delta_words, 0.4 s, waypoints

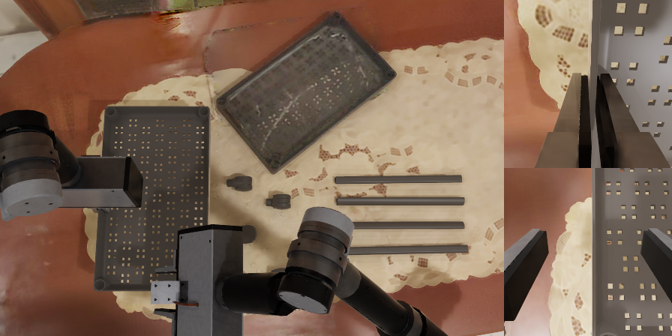R -113 721 -20, -58 81 -1, -1 1 100, 47. L -218 768 103, 0 99 -13, 100 0 0, 3. Camera 872, 1 98 21, 100 -1 0

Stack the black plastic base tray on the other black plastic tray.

R left 1 down 11 tipright 1 close 16 L right 0 close 3
